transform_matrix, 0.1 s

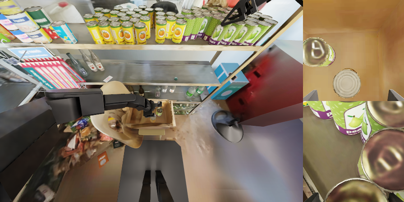R 742 -319 90, 34 49 -80, 82 -57 0, 60. L 452 2 -334, 0 -53 -85, -100 -3 2, 61. Base. Camera 217 25 246, 49 0 -87, 1 -100 1
right matrix: 0.459 0.819 0.344 0.742 0.654 -0.574 0.494 -0.319 0.602 -0.002 -0.799 0.090; gripper: 0.060
left matrix: 0.038 -0.999 0.000 0.452 -0.849 -0.032 -0.527 0.002 0.527 0.020 -0.850 -0.334; gripper: 0.061
base: 0.000 0.000 0.000

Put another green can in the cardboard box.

right matrix: 0.461 0.820 0.339 0.743 0.657 -0.573 0.491 -0.316 0.597 -0.003 -0.803 0.089
left matrix: 0.036 -0.999 0.004 0.454 -0.848 -0.032 -0.529 0.002 0.529 0.016 -0.848 -0.309; gripper: 0.062
